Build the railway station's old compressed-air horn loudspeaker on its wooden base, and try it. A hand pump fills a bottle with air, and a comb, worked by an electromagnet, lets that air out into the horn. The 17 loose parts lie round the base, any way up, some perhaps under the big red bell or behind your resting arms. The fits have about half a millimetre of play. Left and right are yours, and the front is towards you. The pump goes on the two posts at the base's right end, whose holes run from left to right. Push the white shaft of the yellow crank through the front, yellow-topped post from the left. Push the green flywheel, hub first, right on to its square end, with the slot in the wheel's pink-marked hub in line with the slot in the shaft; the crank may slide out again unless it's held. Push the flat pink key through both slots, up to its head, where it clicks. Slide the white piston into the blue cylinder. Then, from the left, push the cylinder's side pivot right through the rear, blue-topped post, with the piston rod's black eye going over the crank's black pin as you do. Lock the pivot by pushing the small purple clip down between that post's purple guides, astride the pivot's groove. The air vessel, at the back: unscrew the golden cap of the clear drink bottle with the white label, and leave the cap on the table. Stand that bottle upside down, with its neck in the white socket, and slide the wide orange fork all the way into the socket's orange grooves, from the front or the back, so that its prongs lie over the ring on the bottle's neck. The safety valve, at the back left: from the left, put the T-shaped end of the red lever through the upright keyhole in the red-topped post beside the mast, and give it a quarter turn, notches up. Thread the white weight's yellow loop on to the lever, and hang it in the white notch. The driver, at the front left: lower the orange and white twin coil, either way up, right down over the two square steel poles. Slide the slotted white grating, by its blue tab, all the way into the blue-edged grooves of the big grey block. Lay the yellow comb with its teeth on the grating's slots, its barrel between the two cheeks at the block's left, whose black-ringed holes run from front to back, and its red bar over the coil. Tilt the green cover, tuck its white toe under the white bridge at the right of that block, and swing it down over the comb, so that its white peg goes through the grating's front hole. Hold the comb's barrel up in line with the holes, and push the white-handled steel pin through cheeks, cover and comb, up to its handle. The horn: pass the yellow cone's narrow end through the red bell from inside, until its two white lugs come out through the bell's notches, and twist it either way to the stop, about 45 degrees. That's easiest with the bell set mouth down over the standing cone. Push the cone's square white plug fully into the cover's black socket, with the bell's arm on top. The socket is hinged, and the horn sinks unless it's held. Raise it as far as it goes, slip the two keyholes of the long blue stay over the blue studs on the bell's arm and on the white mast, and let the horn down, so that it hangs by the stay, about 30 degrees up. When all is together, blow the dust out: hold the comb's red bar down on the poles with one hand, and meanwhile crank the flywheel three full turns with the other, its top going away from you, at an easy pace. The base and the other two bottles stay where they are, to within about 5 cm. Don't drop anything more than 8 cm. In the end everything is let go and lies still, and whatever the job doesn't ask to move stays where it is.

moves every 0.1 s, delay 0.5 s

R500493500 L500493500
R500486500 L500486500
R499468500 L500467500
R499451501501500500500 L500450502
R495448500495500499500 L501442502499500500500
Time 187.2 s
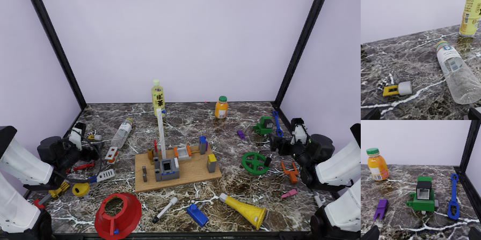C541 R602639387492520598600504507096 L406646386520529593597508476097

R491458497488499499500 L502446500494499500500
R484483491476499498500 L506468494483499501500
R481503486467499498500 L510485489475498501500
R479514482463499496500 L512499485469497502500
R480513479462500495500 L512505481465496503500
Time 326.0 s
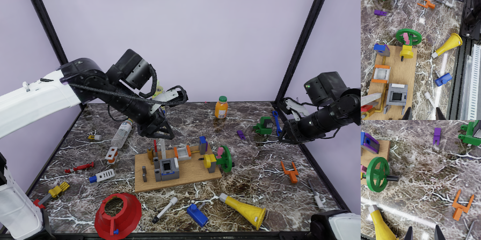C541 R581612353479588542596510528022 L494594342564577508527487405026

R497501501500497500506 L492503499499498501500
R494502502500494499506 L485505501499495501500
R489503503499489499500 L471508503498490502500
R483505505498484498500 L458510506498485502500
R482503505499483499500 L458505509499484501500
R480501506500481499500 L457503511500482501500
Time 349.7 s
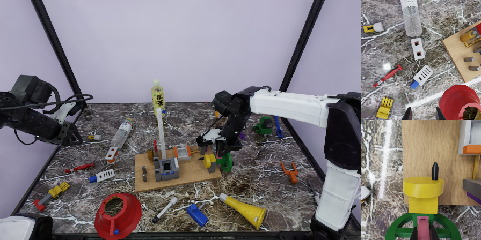C541 R535640361476597494483502599012 L417612353522588542595490471026

R500506499
R501506501
R503507503
R504508504499500499490
R504508504
R503508502
R502508500
R502508500
R502508500
R502508500
R502508500
R502508500
R502508500
R502508500
R502508500
R502508500
R502508500
R502508500
R502508500
R502508500
R502505500499499500490
R502503499
R501501499500498500490
R501499498501498501490
R504499500501499501490
R506500502500500501490
R507500503500501500490
R506502502
R504503501499500500490
R504505501
R503506501
R503506501
R503506501
R503506501
R504506501
R504506501
R503506501
R504506501
R504506501
R503506501
R503506501
R504506501
R504506501
R504506501
R504506501499499499490
R504507501
R504507502501497499490
R504508502501495500490
R505509502502495500490
R505509502503495500490
R505509502502498500490
R505509502502499499490
R505509502501501499490
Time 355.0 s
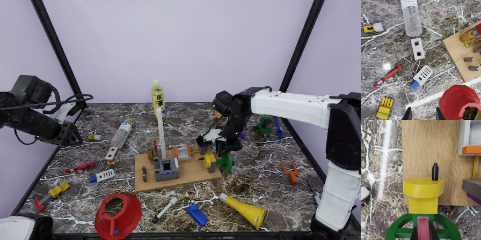C541 R534640361475597495483501598012 L417612353522588542595490471026

R505509502501503499490
R505510502500504499490
R505509502500504498490
R505510503500502498490
R505509503500500498490
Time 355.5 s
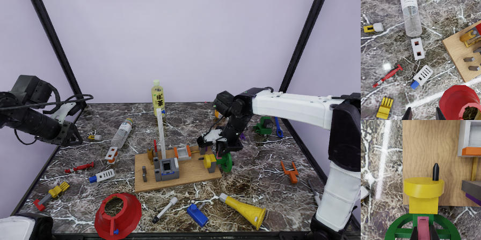C541 R535640360474597496482499598012 L417612353522588542595490471026

R506510503
R507510504
R507510504
R507509504
R507510504
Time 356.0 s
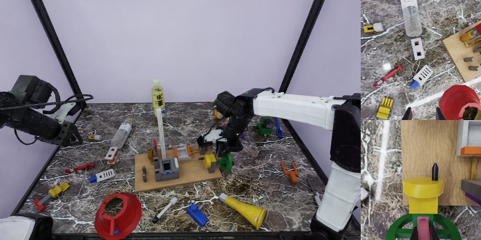C541 R535640360473596497483499599012 L417612353522588542595490471026

R507510504
R507510504
R507509504
R507510504
R507510504
R507510504
R507510504
R507510504
R507510504
R507510504
R504508503500499498490
R502507501
R502506500500499499490
R500504500
R498503499500499500490
R498503499
R500503500
R500503500
R500503500
R499503500
R500503500
R500503500
R500503500
R500503500
R500503500
R500503500
R500503500
R500503500
R500504500
R500505500
R499508500
R499510500
R499513501
R499515501
R499516501
R499518501
R499517501
R499517501
R499517501
R499517501
R499517501
R499517501
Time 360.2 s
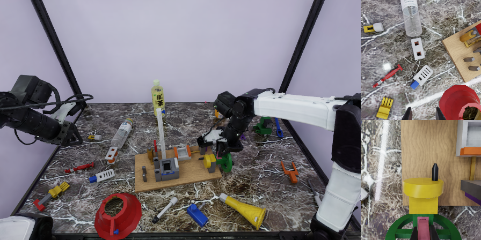C541 R534640360473596498483498599012 L417612353522588542595490471026

R499517501
R499517501
R499517501
R499517501
R499517501
R499517501
R499517501
R499517501
R499517501
R499517501
R499517501
R498517501
R498517501
R496517500
R495516500
R496516501499500499490
R497515502
R499516502
R501515503
R499515502
R498515501
R496515500
R495515500
R497515501
R499516502
R499515503
R500515503
R500515503
R500515502
R499515502
R499515502
R500515502
R500515502
R500515502
R499515502
R499515502
R499515502
R500515502
R500515502
R500516502
R499512501
R498508499
R498504499500499500490
R499501499
R499501499500500500514
R499501499500500500511
R499501499500500500510
hold
R500498501
R500498501
R500498501
R500498501
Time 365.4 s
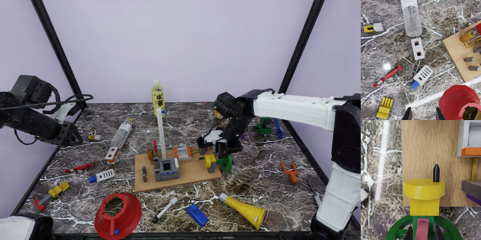C541 R534641360473596497483498599022 L417612353522588542595490471026

R500496500
R499494500
R499493500
R499491500
R499491501
R498491501
R498491501
R498491501
R498491501
R498491501
R498492501
R498493502
R499495501
R499497501
R499497501
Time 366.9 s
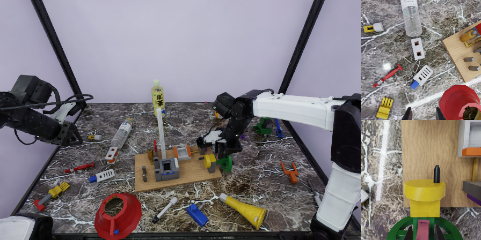C541 R534641360473596497484499599022 L417612353522588542595490471026

R499498501
R499498501
R500498501
hold
hold
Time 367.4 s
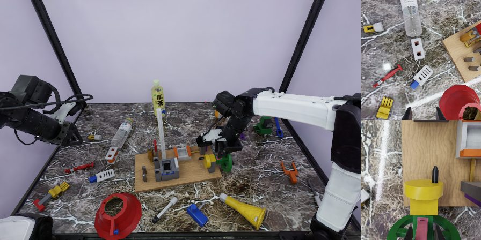C541 R534639360473596497484498599022 L417612353522588542595490471026

hold
hold
hold
R500499500500499500478
R500499500500499500478
R500499500500500500488
R500500500500500500489
R500500500500500500489
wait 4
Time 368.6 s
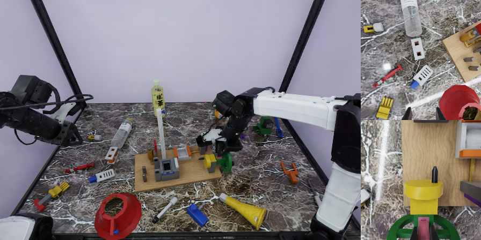C541 R534639360473596498484498599012 L417612353522588542595490471026

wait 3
R500500500
R500501501
R499503501
R499505501
R500508500
R500511500
R500513500
R499515500
R499515500
R499514501
R500513500
R500513500
R500513500
R499512500
R499512500
R499512500
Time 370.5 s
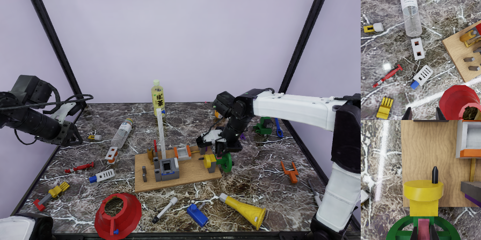C541 R534640360473596498484498599012 L417612353522588542595490471026

R499512501
R500512501
R499512500
R499512500
R500512500
R500512500
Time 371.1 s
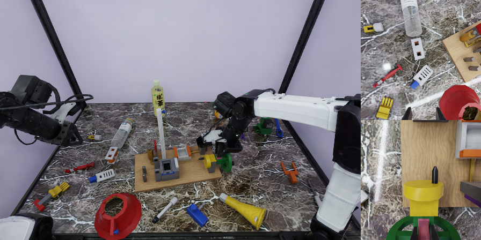C541 R534640360472596499484497599012 L417612353522588542595490471026

R500512500
R500512500
R500512500
R500509500
R500507500499500499490
R500505500
R500502500500500500490
R500502500500500500515
R500503500500500500515
R500503500500500500514
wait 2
R502500498
R502500498
R502500498
R503497499
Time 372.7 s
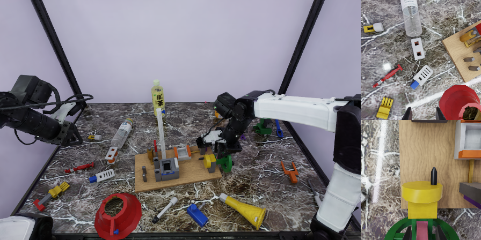C541 R533641360471596500484496599025 L417612353522588542595490471026

R505495499
R507486500
R508478500
R508472502
R508470503
R507475502
R506481501
R505486500
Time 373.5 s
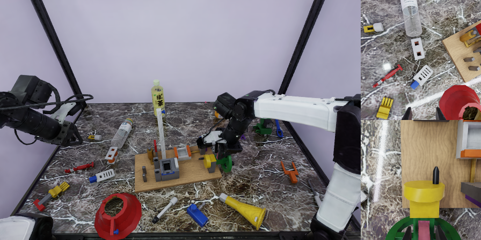C541 R534641360472596498483497599025 L417612353522588542595490471026

R504488502
R502488503
R502488503
R501488503
R500491502
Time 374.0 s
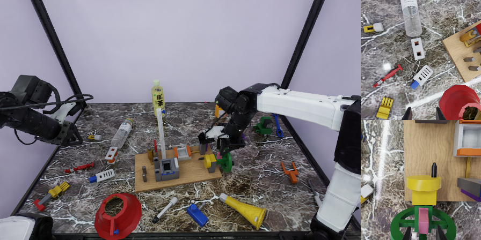C541 R535636360473596498483498598025 L417612353522588542595490471026

R500495501
hold
R499502499
R499502499
R499502499
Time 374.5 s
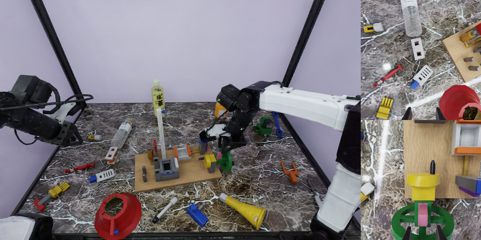C541 R536633360472596499483496599025 L417612353522588542595490471026

R499502500
R499502499
R499502499
R499502499
R499502499
R500502499
R494501495499499499506
R489500491499496499506
R478499482499491499500
R468497476499487498500
R469498477498488498500
R468500476498487497500
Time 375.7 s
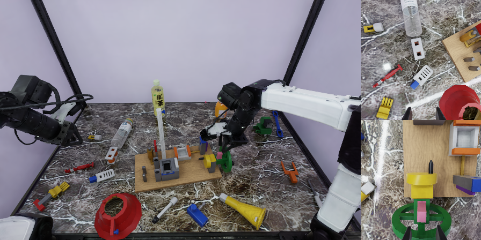C541 R536632361472596500483496599026 L417612353522588542595490471026

R470502475498487496500
R469501474498487496500
R466505472498485496500
R466509471499485496500
R470512475499486496500
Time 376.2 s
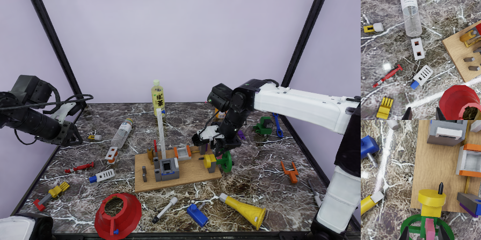C541 R527630354472596496472495596030 L417612353522588542595490471026

R471518475499486496500
R471522476499486496500
R472524478500487496500
R470528477500486497500
R469528478500486498500
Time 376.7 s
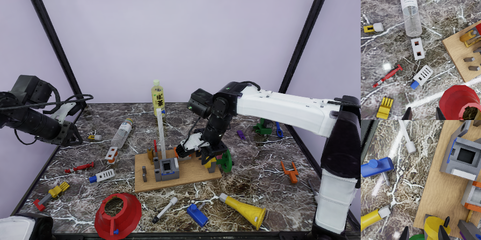C541 R514629344475596490456497590030 L417612353522588542595490471026

R469527480501487499500
R468528482501487500500
R470526483501488500500
R473524485501490500500
R478520488501492501500
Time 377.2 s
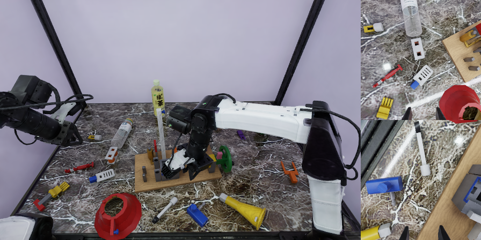C541 R504637334481597484441502581030 L417612353522588542595490471026

R483518491501494501500
R486517493501495501500
R487516495501496501500
R488516495501496501500
R489515495501497501500
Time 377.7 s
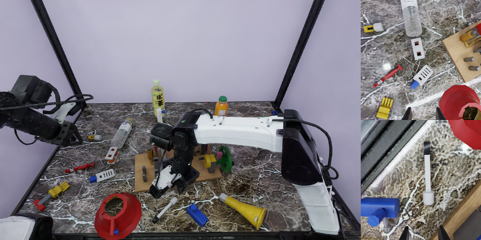C541 R495645327486597481430504572030 L417612353522588542595490471026

R490513495501497501500
R491514495
R493516495
R494517496
R496515496
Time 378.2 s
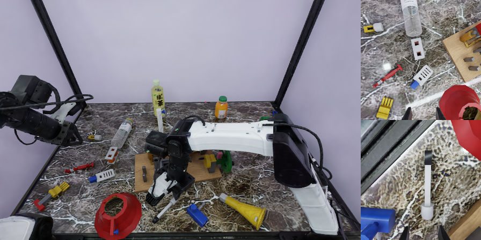C541 R492650325487597481428504569030 L416612353522588542595490471026

R497514496
R499513495
R499513495
R500513495
R500513495
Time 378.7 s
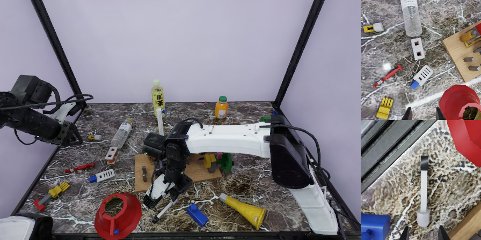C541 R490651325485597481427502568030 L416612353522588542595490471026

R500512496
R501508498
R500503500
hold
hold
R501498501
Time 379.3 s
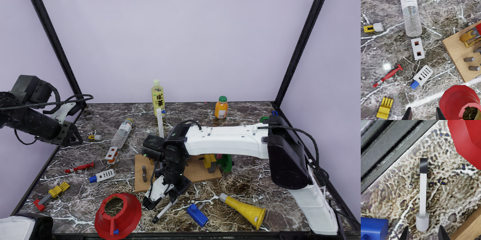C541 R489653324485597481426502567030 L416612353522588542595490471026

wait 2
R500498501
R500498501
R500498501
R500498501
R500498501
R499501501
R498504500
R496510499501501500500
R495514498
R496517497
R496516497
R497517498
R497517499
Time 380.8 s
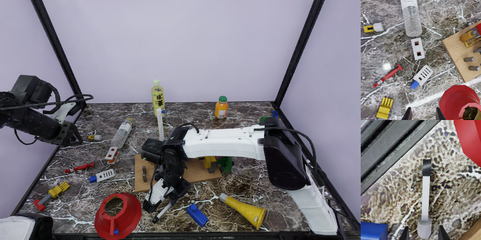C541 R489655324486597481426503567030 L416612353522588542595490471026

R498518498
R499517498
R499516498
R499515498
R499512499
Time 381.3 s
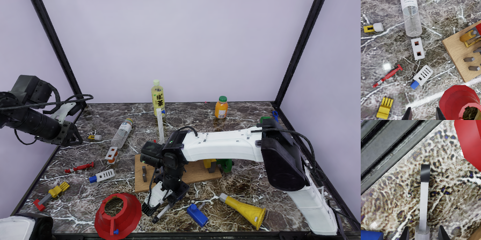C541 R488658323485597481425501566030 L416612353522588542595490471026

R500511498
R500509499
R500509499
R500509499
R500509499
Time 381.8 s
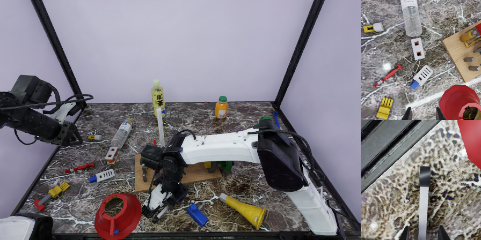C541 R487661323485597481425501566030 L416612353522588542595490471026

R500508499
R500504499
hold
hold
hold
R500499500501500500469
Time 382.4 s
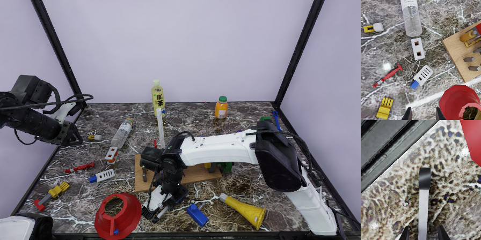C541 R487662322486597481426502567030 L416612353522588542595490471026

R500499500501500500469
R500499500501500500483
R500499500500500500492
R501499501500500500492
R501499500500500500492
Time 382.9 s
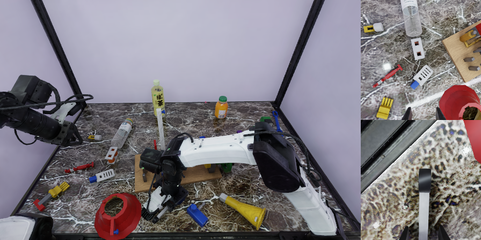C541 R487663322487597481426503568024 L416612353522588542595490471026

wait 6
R500495501 L504498499502502499511
R500491501 L509496498504504499511
R501480501 L520492495509509496507
R501469502 L530489493514513494500
R506462503501500502492 L538486492518517491500
R508457505501501504492 L543483494520518489500
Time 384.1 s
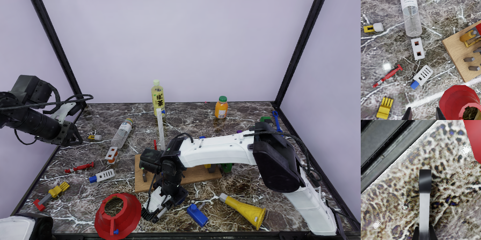C541 R487663322487597482426503568009 L416612353522588542595490471028

R514460507501501505492 L545481496521519488500
R519466508500501505492 L546480497522519488500
R524475511500501503492 L547479497522519488500
R524480513499501503492 L547478498523519487500
R522481512500501504492 L547476498523519487500
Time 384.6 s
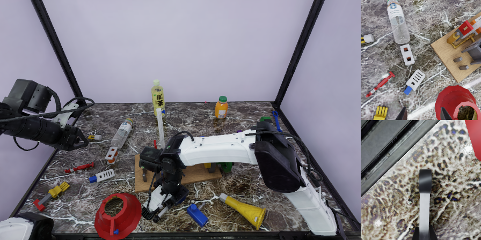C541 R488660322488598482427504568009 L424610349531582548590491458037

R520479510500501506492 L547474498524518487500
R518478510500500507492 L547473497524519487500
R516477511500500508492 L547472496525519486500
R515478512500500508492 L545470497525519486500
R516480511499500508492 L546468495526519486500
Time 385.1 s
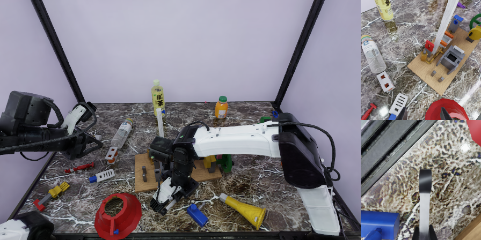C541 R496653324486598483428502570009 L439605345552565556576493436037

R516480509499500508492 L547467493526520486500
R515479508499500508492 L548468492526520486500
R515479508499500508492 L548470492526521486500
R515479508499500509492 L547470491526521485500
R516480508499500508492 L545469489526521485500
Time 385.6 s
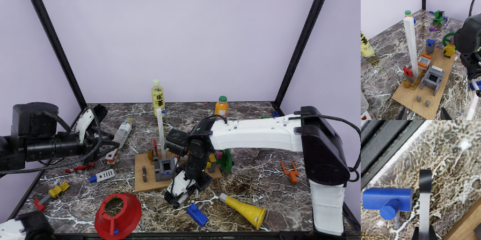C541 R506649327485598484430501571009 L454601343572544554559501420037

R516481508498499508492 L543467487525520485500
R508484505498499507492 L531470488520515487500
R510485504498498507492 L523472489517512489500
R513485503498499506492 L516478490514510491500
R516484504498499506492 L511480491511508492500
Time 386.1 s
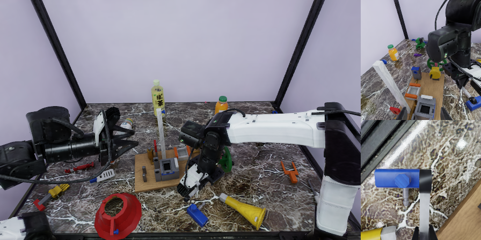C541 R515645330482597485432499573009 L471595340587523543540516410037

R515482505498500507492 L508486492508506494500
R512484503498499506492 L505490493506504496500
R508488499497498505492 L503492493504503496500
R506490498497498504492 L503494494503503497500
R506490498497498504492 L503495494503503497500
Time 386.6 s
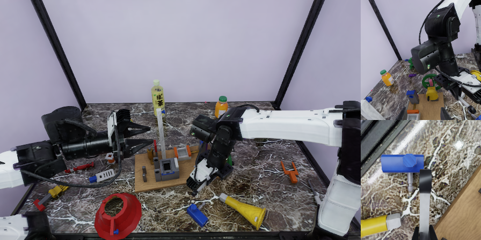C541 R521642333478596485433496574009 L481590339594509532529528408037

R508489499497499504492 L502496495502502498500
R509488500497499505492 L501498497
R508487500497499505492
R506489498497499504492
R503490497497499504492
